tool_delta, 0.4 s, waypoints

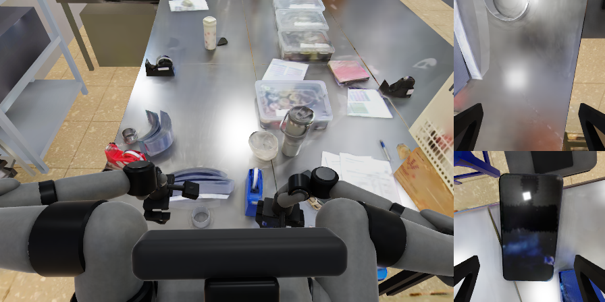R 167 766 352, -2 99 -16, -98 1 19, 89. L -170 703 382, 2 100 0, 2 0 -100, 89. Camera 851, 2 76 65, 100 -2 0

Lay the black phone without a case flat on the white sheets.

R499502527499501503499
